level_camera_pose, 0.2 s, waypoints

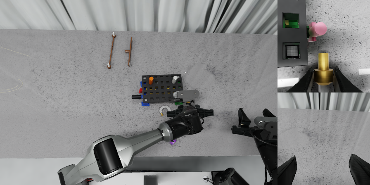R 385 580 159, 9 38 92, 99 -10 -6, 69. L 211 721 215, 24 83 50, 96 -26 -2, 26. Camera 740, 0 93 37, 100 0 0
R596645290509538592599490494069 L553680304524583550596474498026

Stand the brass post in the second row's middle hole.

R596645290509538592599490494070 L553680304523583550596473499000
